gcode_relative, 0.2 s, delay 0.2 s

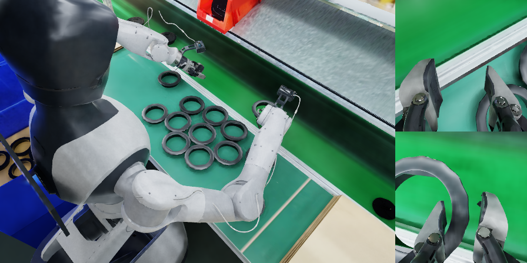R 681 -219 78, 72 26 -64, 21 -97 -15, 20. L 602 160 119, 60 -49 -63, -52 -84 16, 46. Camera -98 -505 938, 43 43 -80, 71 -71 0

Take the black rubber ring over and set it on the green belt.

T1 G91 G1 X6.3 Y-11.5 Z-32.5 A0.1 B0.0 C-0.3 S0.0
T2 G91 G1 X-6.8 Y48.8 Z-11.2 A-0.2 B-0.2 C-2.1 S46.1
